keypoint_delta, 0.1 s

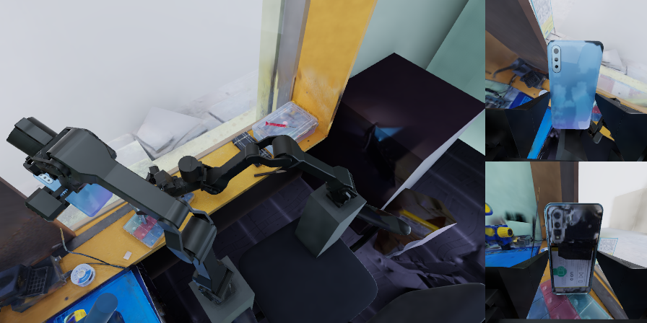R -313 780 404, -91 0 -41, -41 3 91, 71. L -381 571 339, -48 84 26, 48 0 88, 72. Camera 903, 0 82 58, 100 0 0

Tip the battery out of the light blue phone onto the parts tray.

R509519505500468510507467489 L500500500498500496502500504
